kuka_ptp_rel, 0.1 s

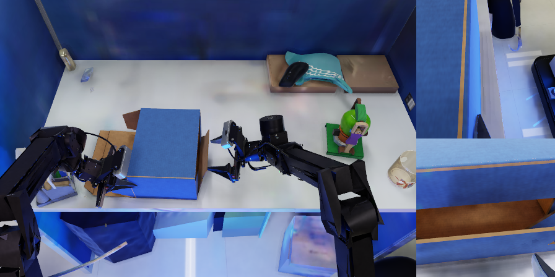R joints 14 130 86 6 -61 -37, 482 -37 68, 17 93 -32, 98 -18 0, 87. L joints 0 123 97 -70 51 101, 392 173 87, -8 -80 -60, -99 10 0, 2. Camera -6 3 854, 57 -3 -82, -6 -100 0

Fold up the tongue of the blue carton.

R: PTP_REL {A1 0.32, A2 0.36, A3 0.22, A4 0.77, A5 -0.14, A6 0.68}
R: GRIP(87.8)
L: PTP_REL {A1 -0.24, A2 -0.29, A3 -0.55, A4 0.58, A5 0.22, A6 -0.11}
L: GRIP(0.0)
